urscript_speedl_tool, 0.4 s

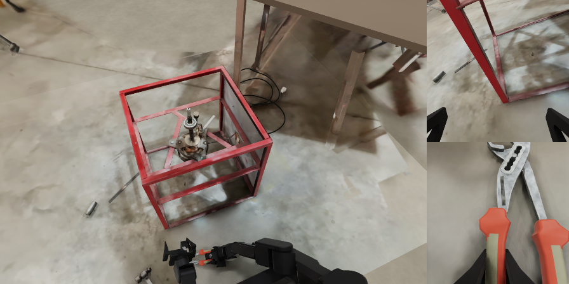R -26 1518 266, -71 69 -15, -20 1 98, 17. L -168 1236 297, -35 36 87, 92 31 24, 99. Camera 1536, 0 82 57, 100 0 0

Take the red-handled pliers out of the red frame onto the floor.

speedl(in_tool([0.000, -0.002, 0.001, -0.01, -0.01, 0.00]), a=5) # right
rq_move(169) # right
speedl(in_tool([0.000, 0.000, 0.000, 0.00, 0.00, 0.00]), a=5) # left
rq_move(2) # left
